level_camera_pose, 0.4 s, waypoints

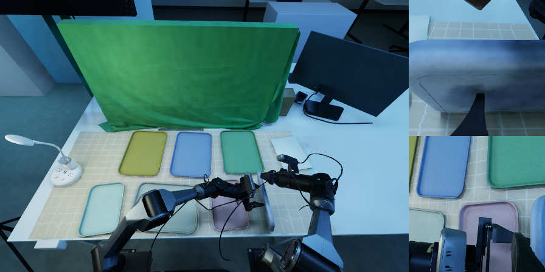R 273 669 326, -46 74 50, 87 50 5, 23. L 257 762 279, 91 41 1, 3 -4 -100, 76. Camera 870, 2 78 63, 100 -2 0
R568667332454574550587550505023 L564691320591541501503496400076

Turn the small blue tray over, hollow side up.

R575667336462574555590544503023 L564691320591541502503497400076
